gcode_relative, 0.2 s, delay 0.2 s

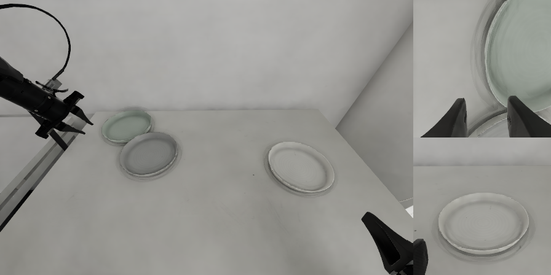R 177 -282 156, 97 7 -23, 7 -100 -2, 88. L 468 395 105, 33 -22 -92, 78 -48 40, 27. Camera 87 21 430, 71 0 -70, 0 -100 0

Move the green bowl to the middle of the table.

T2 G91 G1 X11.8 Y-3.2 Z-27.7 A0.0 B0.0 C0.0 S25.5
